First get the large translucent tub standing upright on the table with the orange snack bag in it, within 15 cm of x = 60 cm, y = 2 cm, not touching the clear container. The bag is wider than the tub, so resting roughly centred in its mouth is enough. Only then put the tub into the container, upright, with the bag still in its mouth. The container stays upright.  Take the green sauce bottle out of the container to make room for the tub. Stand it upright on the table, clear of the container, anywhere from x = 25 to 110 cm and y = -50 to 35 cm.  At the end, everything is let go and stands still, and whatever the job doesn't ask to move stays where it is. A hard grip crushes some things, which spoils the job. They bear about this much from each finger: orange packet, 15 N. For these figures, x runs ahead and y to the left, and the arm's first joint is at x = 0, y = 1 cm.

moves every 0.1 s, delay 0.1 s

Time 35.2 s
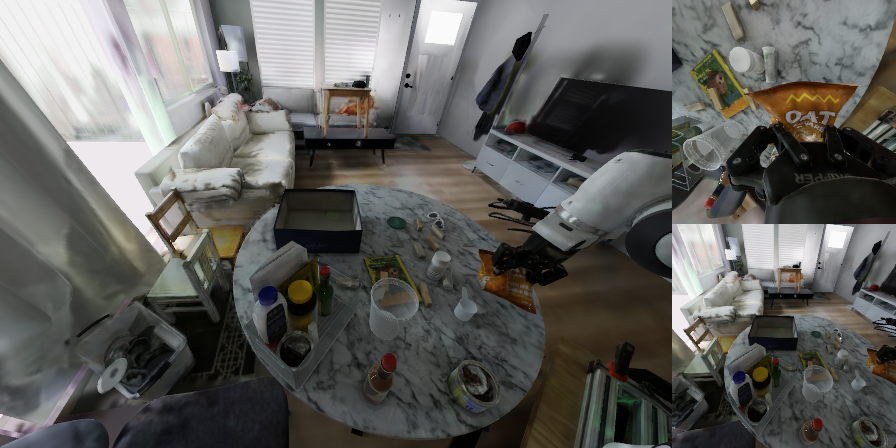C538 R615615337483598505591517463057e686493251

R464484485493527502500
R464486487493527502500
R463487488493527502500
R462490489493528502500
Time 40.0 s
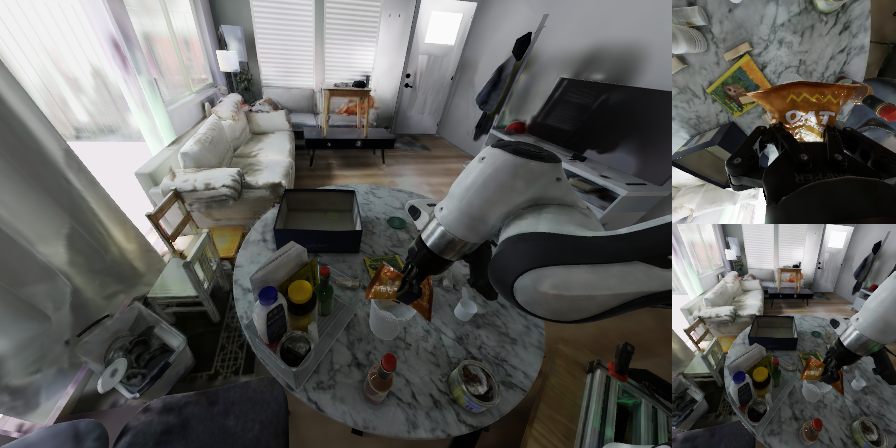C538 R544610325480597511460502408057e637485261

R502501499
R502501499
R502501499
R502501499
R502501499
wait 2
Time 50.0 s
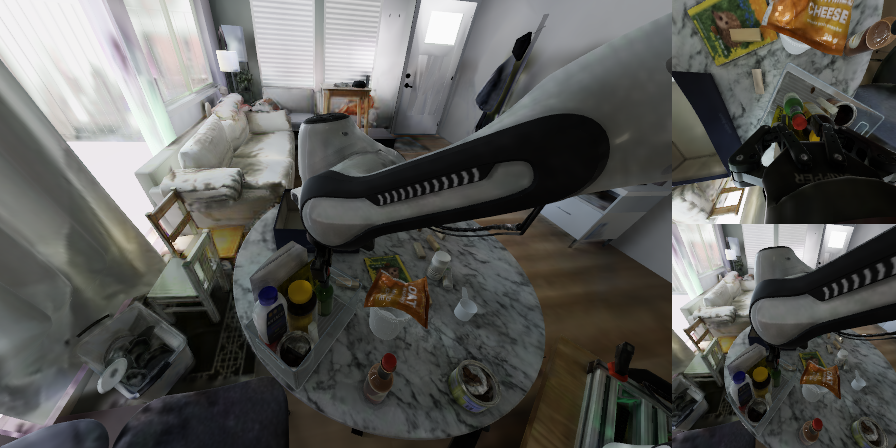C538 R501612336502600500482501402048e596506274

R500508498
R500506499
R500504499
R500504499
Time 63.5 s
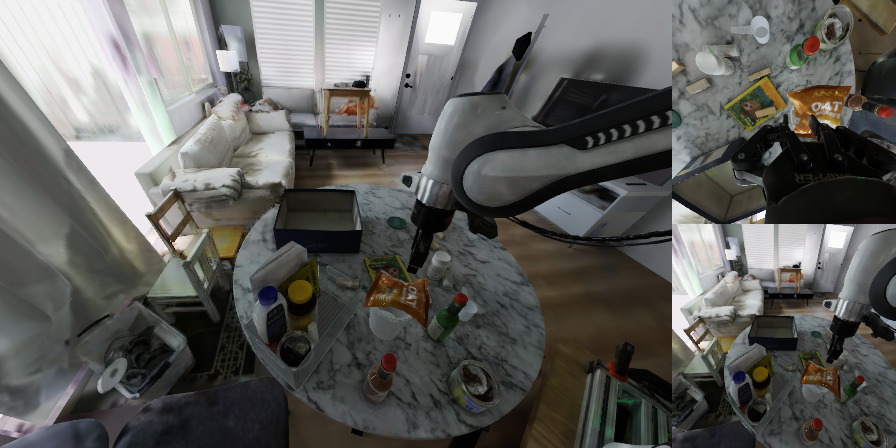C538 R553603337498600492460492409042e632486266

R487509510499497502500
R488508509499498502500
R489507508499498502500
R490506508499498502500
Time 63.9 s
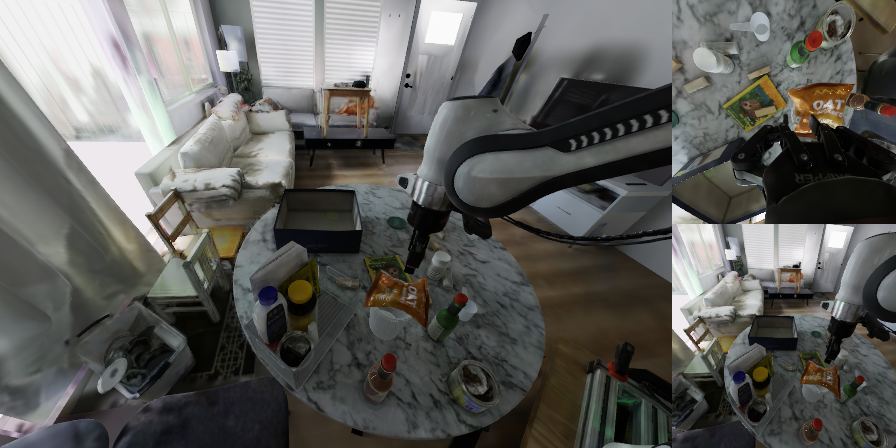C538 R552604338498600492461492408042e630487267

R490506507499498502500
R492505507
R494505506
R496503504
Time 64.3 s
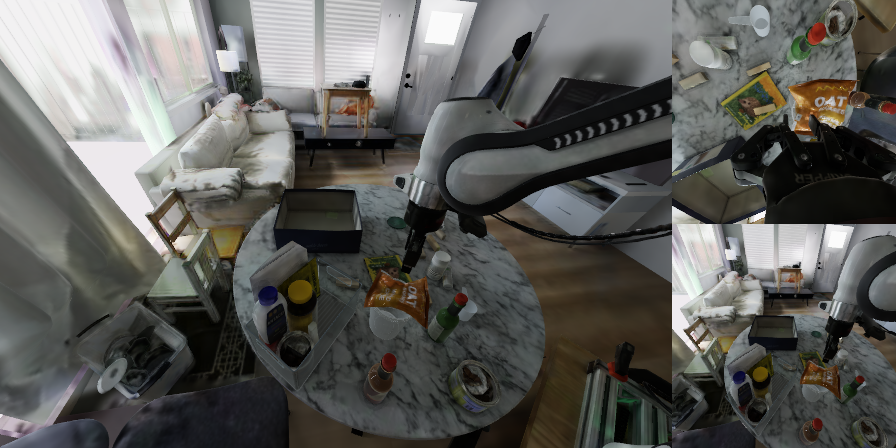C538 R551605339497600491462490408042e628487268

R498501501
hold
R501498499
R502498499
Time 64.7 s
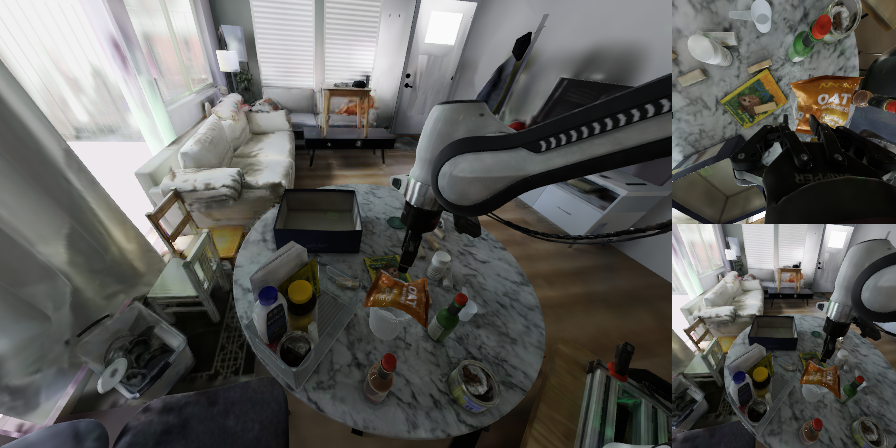C538 R550606340497600491462490408042e627488268

R502498499
R502498498
R501498498
R501498498
R501498498
R501499498
R502499498
R502500497
R502501497
R502501497
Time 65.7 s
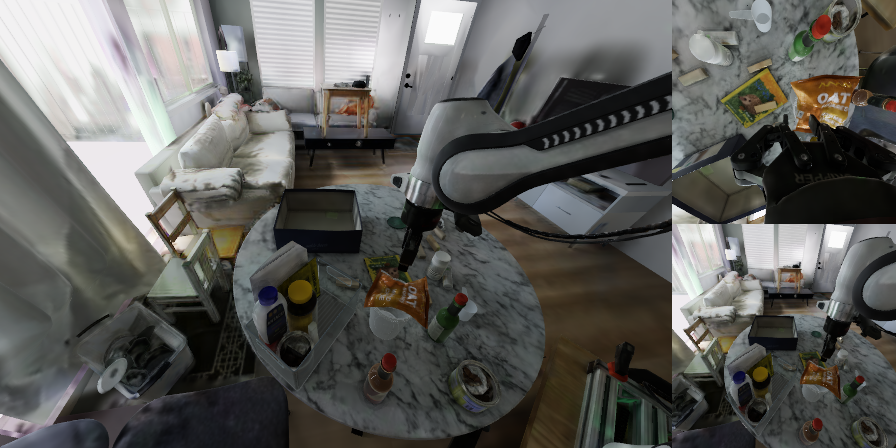C538 R549605340497600491462490408042e627488268

R502501498
hold
hold
hold
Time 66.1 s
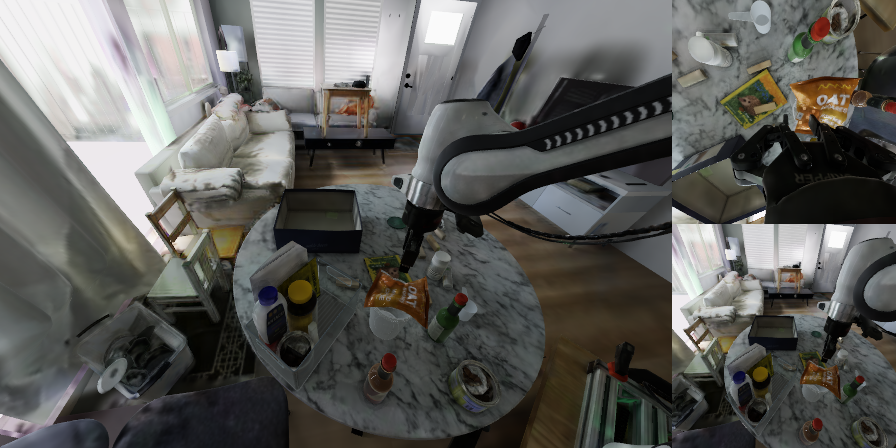C538 R550606339497600491462490408042e628488268

hold
hold
R500512499501501500475
R499522498501502500475
R499529497500503500480
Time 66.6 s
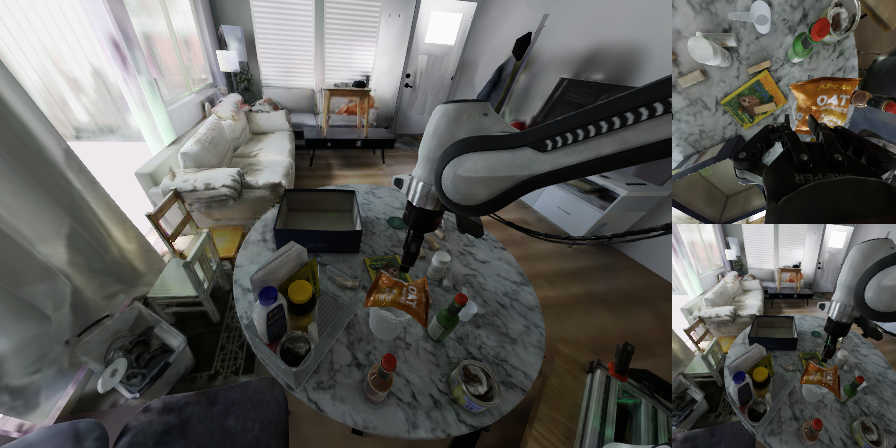C538 R550606339497600491462490408033e627488268

R498526498500503500490
R497524500
R496522502
R495520502
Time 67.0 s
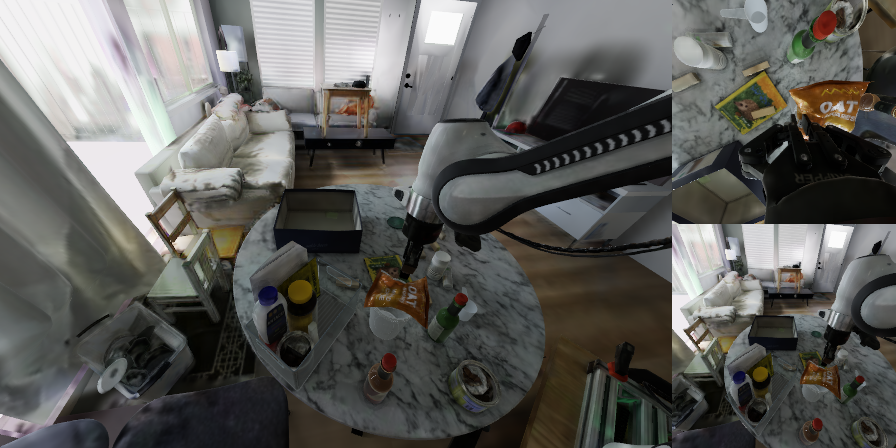C538 R551612338496600491461490408017e626488269

R495519502
R495518503
R495517503
R495516503
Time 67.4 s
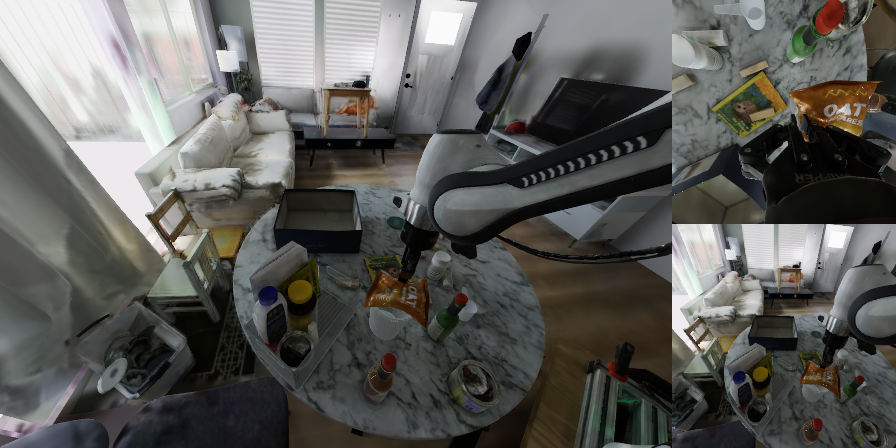C538 R551616337496600491460491409017e624489269

R496516503
R496513503
R496511503
R496508504
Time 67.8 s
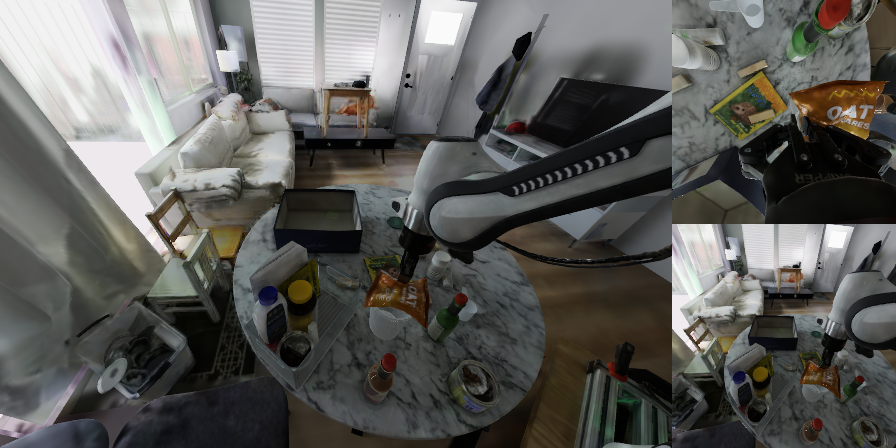C538 R551619337496600491459491409017e623490270

R496506504
R496506504
R496506504
R497505504
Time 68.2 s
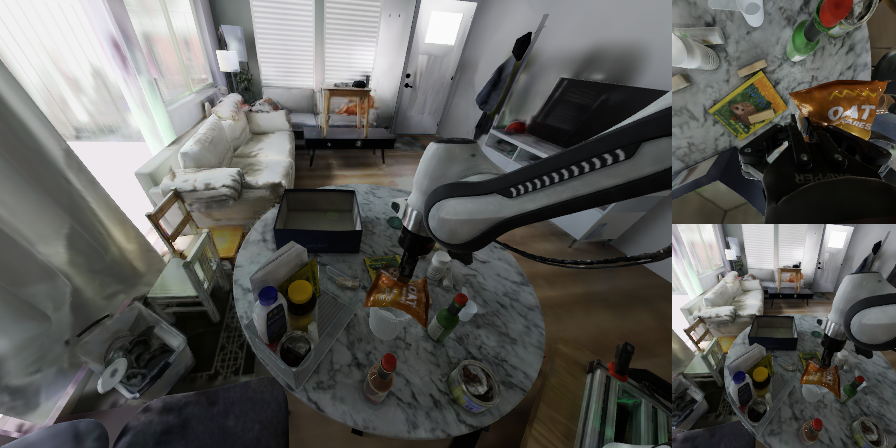C538 R550620337496600491460491409017e622490270

R497504503
R497502503
R497500503
R498499502
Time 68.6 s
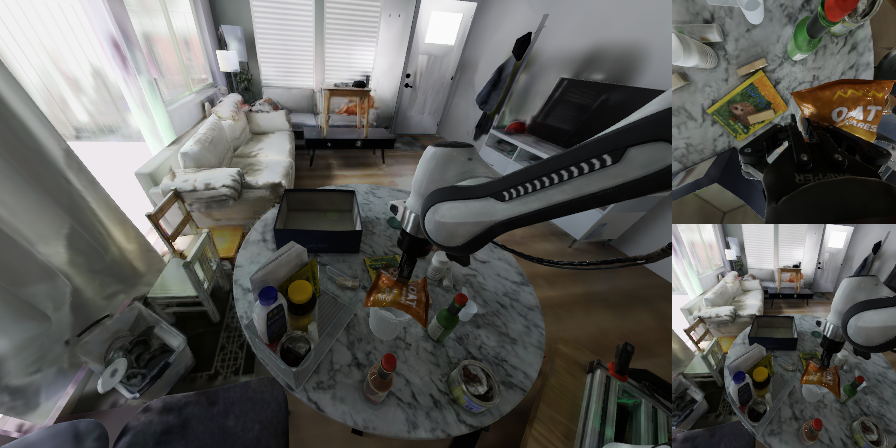C538 R550621337496600491460491409017e621491270

R499498501
hold
hold
R502499499
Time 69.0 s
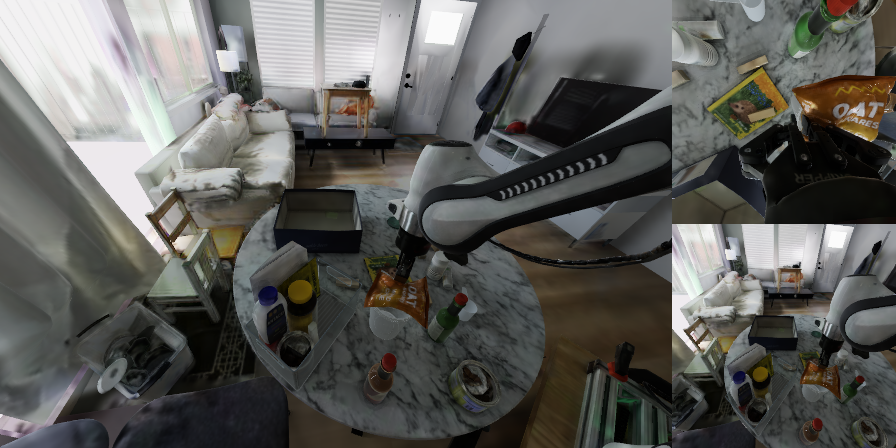C538 R549621338496600492460491409017e620491271

R502500499
R502500499
R502500499
R502500499
R502500499
R501500499
R501500499
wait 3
R500499499500500500483
R500499499500500500483
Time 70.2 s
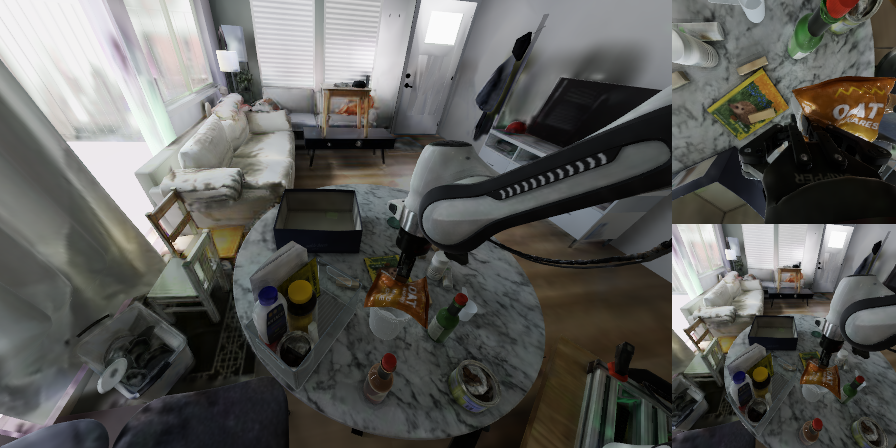C538 R550621338496600491460491409016e620491271

R500499500500500500487
hold
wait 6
R500484500500503500496
R500468500500506500496
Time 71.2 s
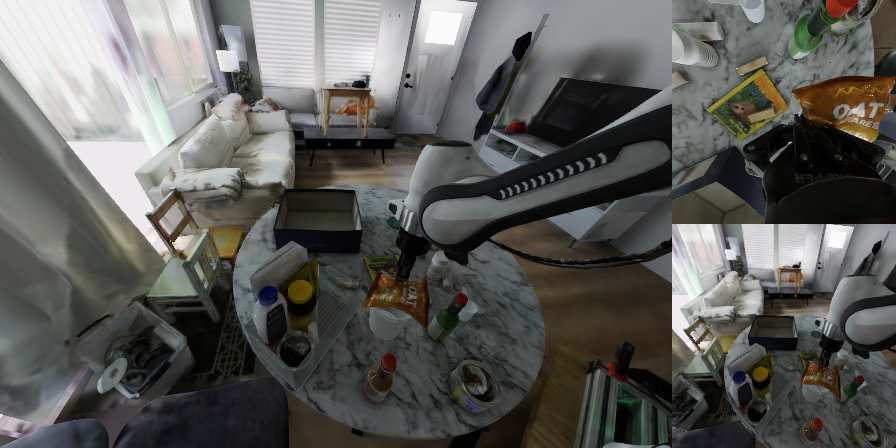C538 R550621338496600491460490409004e621491271

R500448500500513500496
R501434500501519500496
R503426500501524500496
R504424500501526499496
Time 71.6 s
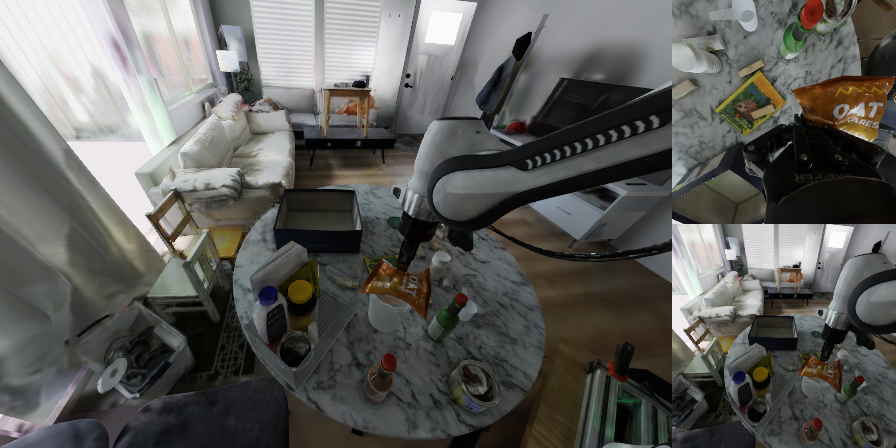C538 R548609338495599490450489414004e626488268

R504427499501526499496
R503430500502527498496
R492443500502527498496
R481454499502527498496
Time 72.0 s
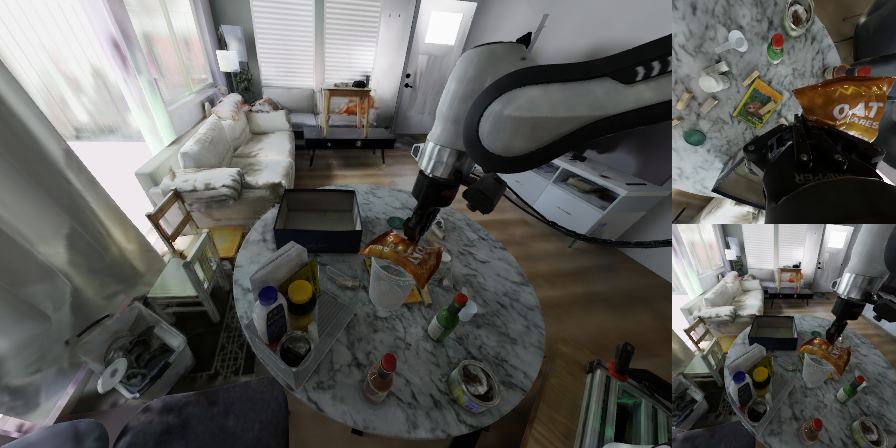C538 R549586338492599492431488429004e636485264

R466473499502525498496
R456489499501523497496
R455500500501520497496
R452507502501519496496
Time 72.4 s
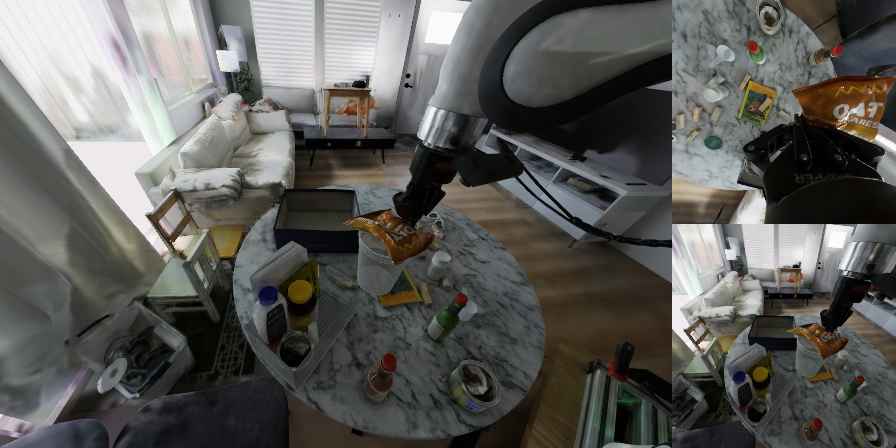C538 R541576336489599494416488447004e637485263

R453509503501518497496
R456508504500516498496
R460507504500514498496
R470505504500511499496
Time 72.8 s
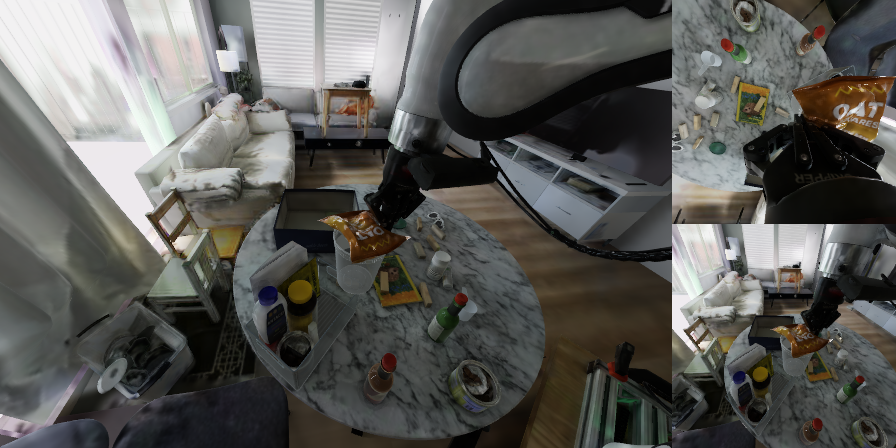C538 R530577336491599496409490460004e629487265

R477508503500509499496
R482510501500507499496
R484512500500506499496
R484512499500506500496
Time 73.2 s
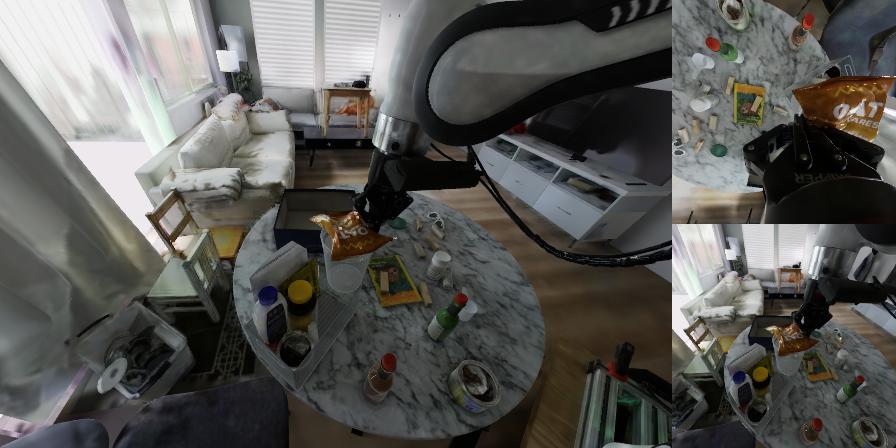C538 R525579336491600497407491465004e624488266

R484512500500505500496
R483512500501505501496
R483512501501505501496
R484510501501505501496
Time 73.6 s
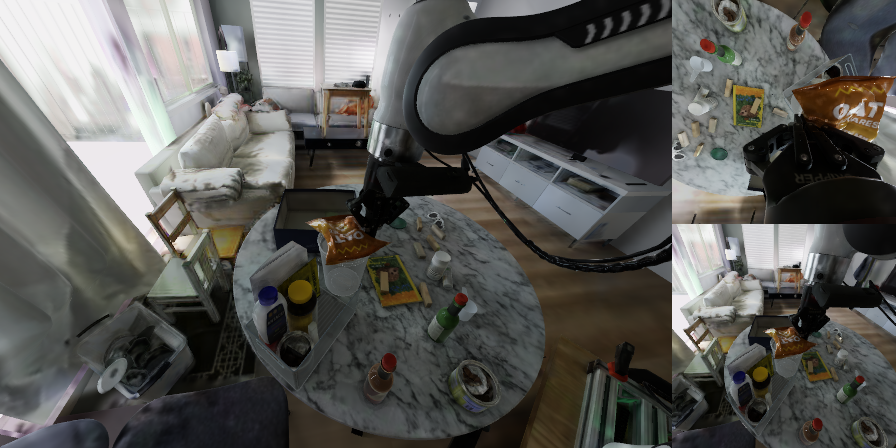C538 R524581336492600496406491468004e623489267

R485508501501504501496
R487506502501504501496
R488504502502503501496
R488504502502503501496
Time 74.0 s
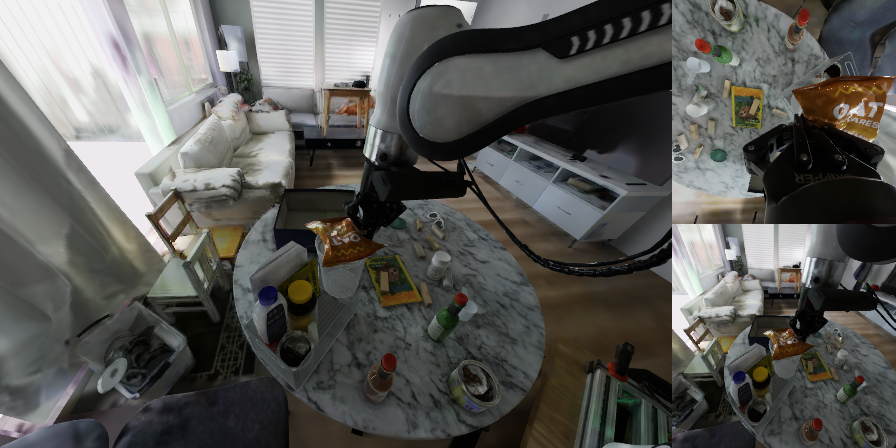C538 R523583336492600496405491469004e621490267

R489504502502503501496
R491504501501503501496
R494503501
R497502502
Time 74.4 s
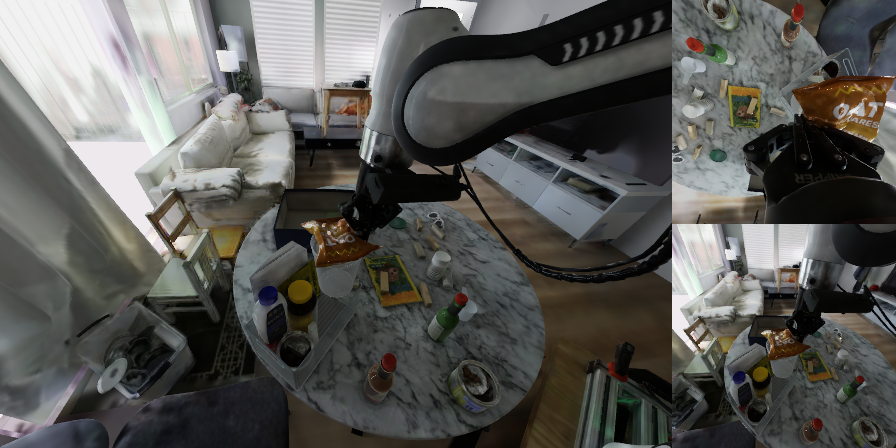C538 R520583336491600497405491471004e620490267

R500500502
hold
hold
hold
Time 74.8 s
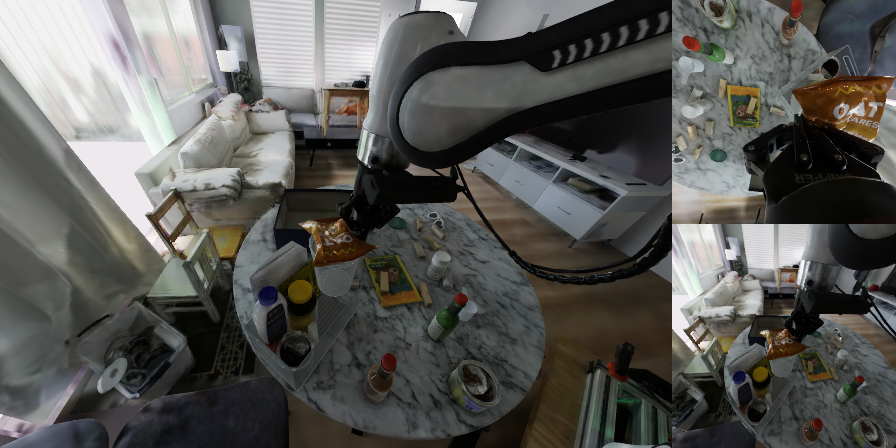C538 R520584337491600498404491472004e620490268

R501499498
R501499498
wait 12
R502501499
R502501499
R502516499
R501531499
R501530500
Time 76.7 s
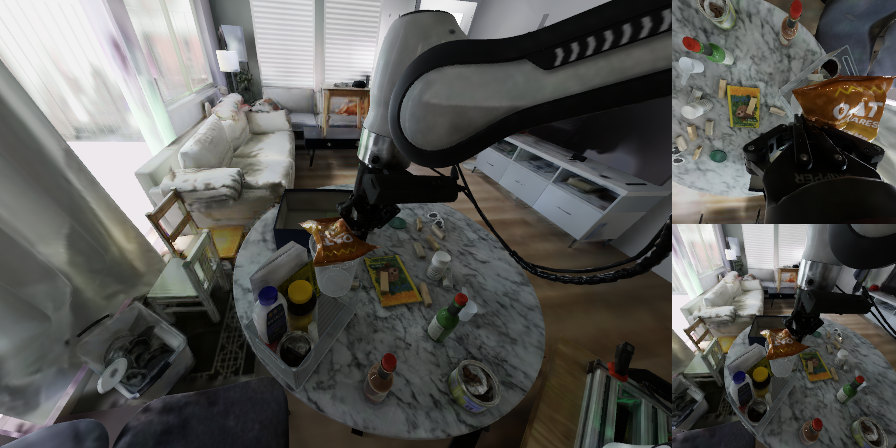C538 R520584336491600497404491472004e620490268

R498538502
R495544504
R494548504
R496562502
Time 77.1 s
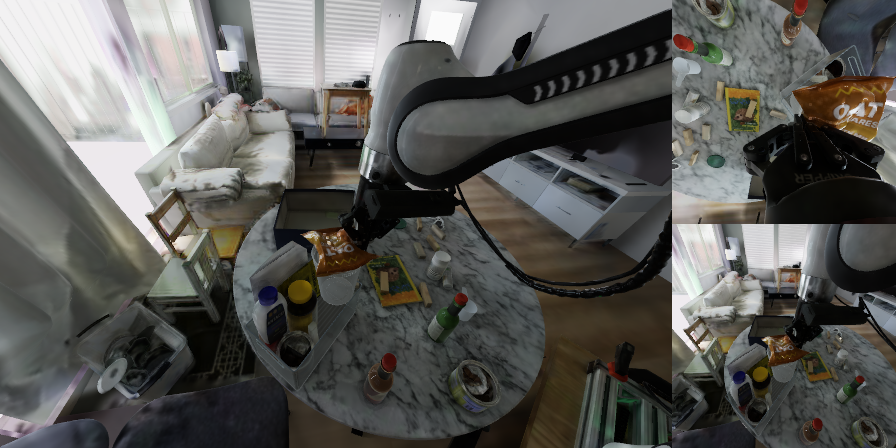C538 R521590336490599497405490472004e618491268

R498573500
R500579498500499497496
R498564500
R497544501
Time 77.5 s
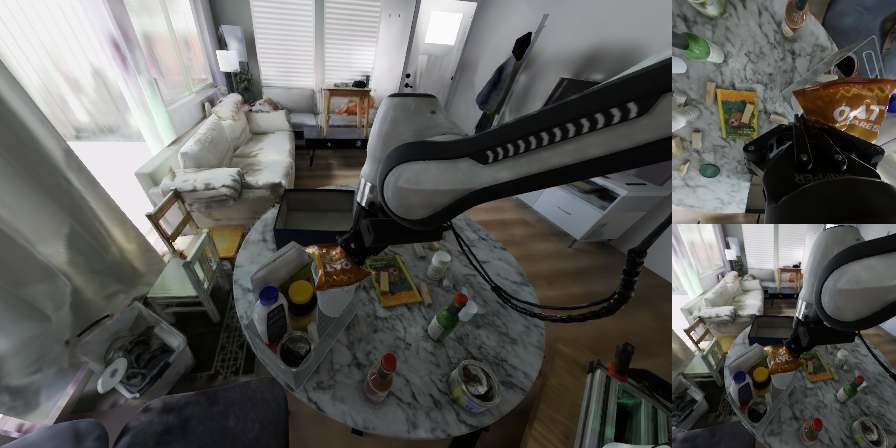C538 R521606336490600497404490472004e614493269

R496528501
R496520501
R496517501
R496517501
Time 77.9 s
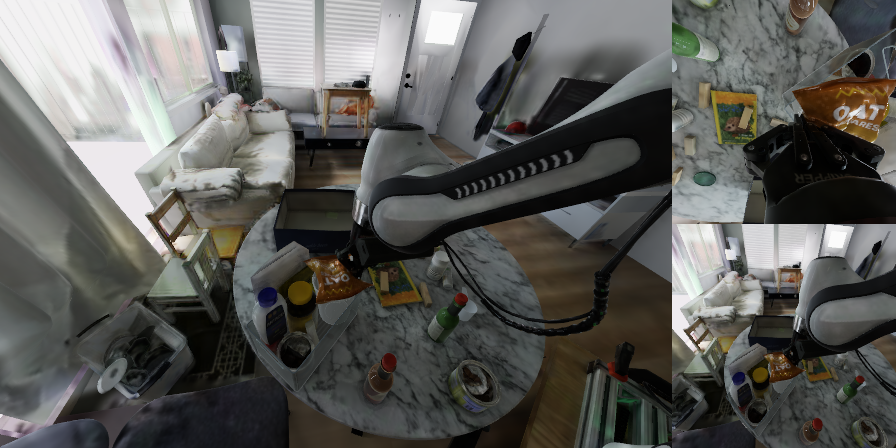C538 R521614336492600497404491472004e610495271

R496518501
R497519501
R497520502
R497517502
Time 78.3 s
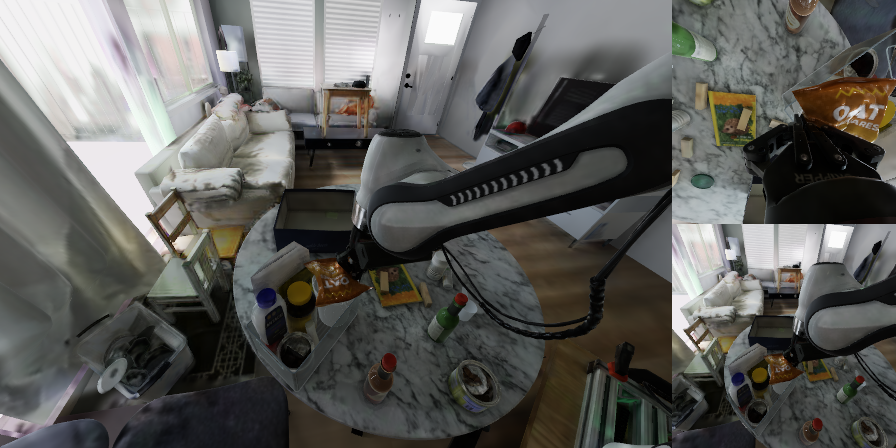C538 R521616336491600497405491472004e609496271

R497514502
R497512502
R498510503
R498509503
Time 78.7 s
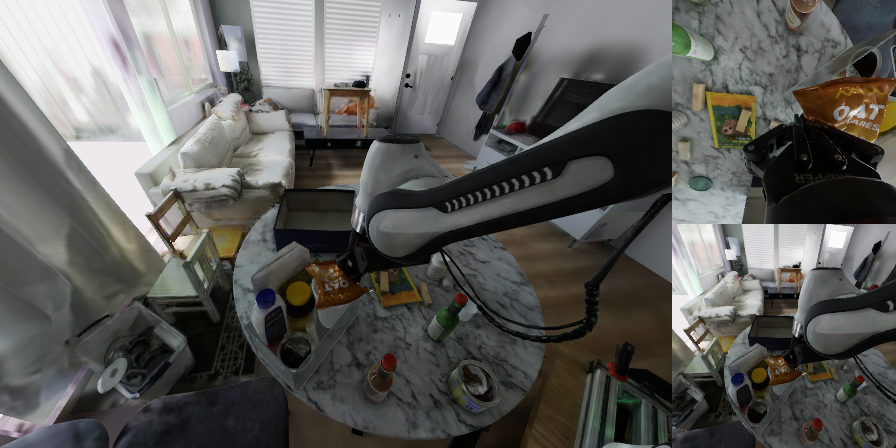C538 R521618335491600497405491471004e608497271

R498506503
R499503502
R499500502
R499500502
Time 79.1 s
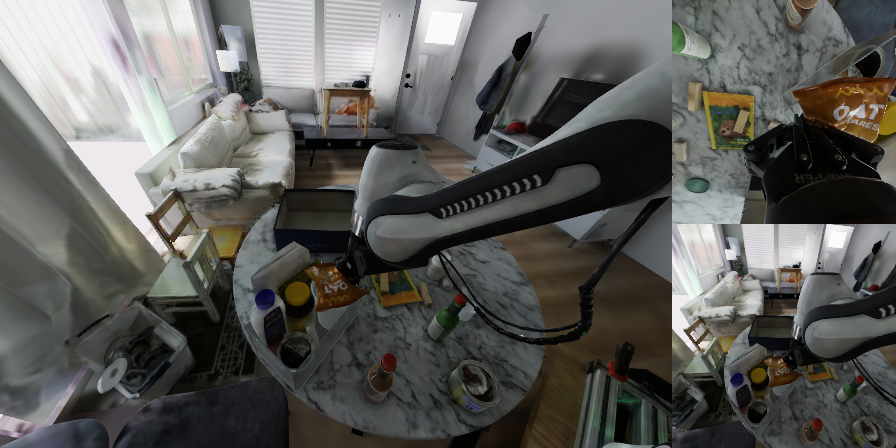C538 R520620336491600497405491471004e607497272

R499500502
R500500502500501500514
R500500502500501500512
R500500502500501500510
hold
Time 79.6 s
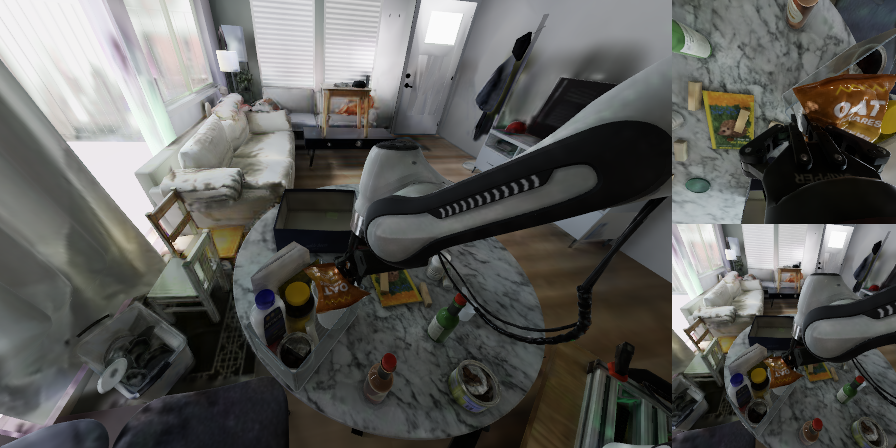C538 R520620336491600497405491471016e607497272

R498498499
R498498498
R498498498
R498498499
R498498499
R499498499
R501481500
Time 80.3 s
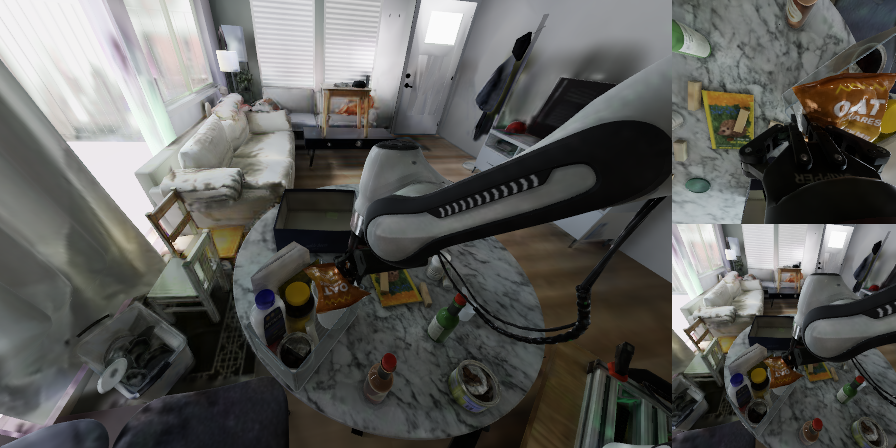C538 R520620336491600498405490471016e607497272

R503464500
R507441500
R512424500
R516420500
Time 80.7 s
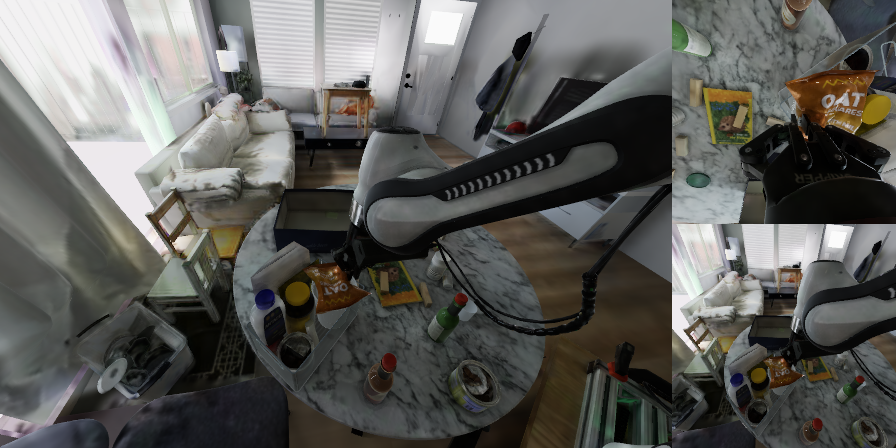C538 R518612337489599497405489471016e610496271

R518423499
R516449498
R514473498501500497500
R512493499501500496500
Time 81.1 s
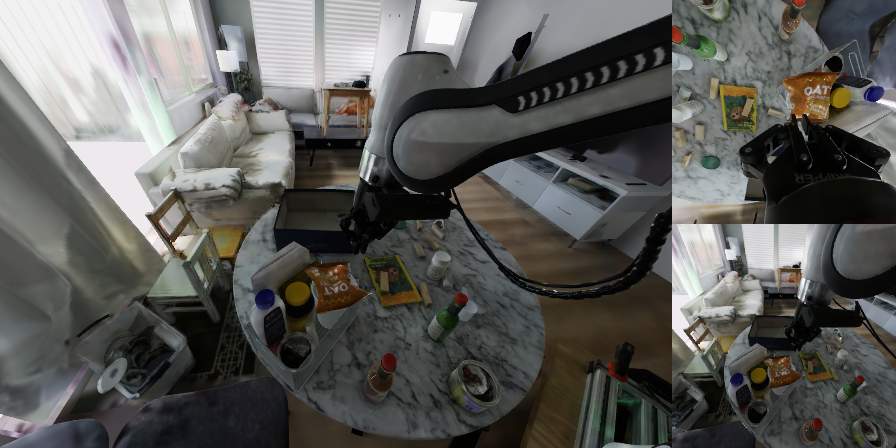C538 R520591337487599496405487471016e618491269

R510502500501501496500
R510503500501501496500
R509503501501501496500
R508502500501500497500
